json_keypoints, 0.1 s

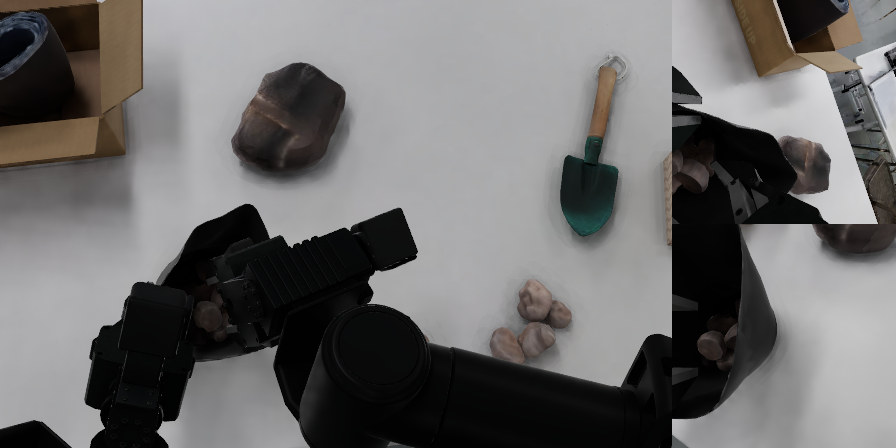R 440 127 136, 15 37 -92, -90 -33 -29, 43. L 435 198 153, 76 1 -65, -19 -95 -23, 9. Camera 217 37 1031, 31 -1 -95, -4 -100 0
{"right": {"points": [421.5, 82.6, 245.5, 468.4, 137.5, 144.6, 411.8, 116.6, 126.6]}, "left": {"points": [343.4, 197.0, 230.4, 432.2, 183.9, 149.4, 437.7, 211.5, 156.1]}}

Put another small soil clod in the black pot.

{"right": {"points": [413.9, 56.9, 290.3, 462.0, 112.4, 190.1, 404.8, 91.1, 171.3]}, "left": {"points": [343.5, 197.1, 230.5, 433.2, 188.4, 150.6, 437.0, 207.5, 155.2]}}
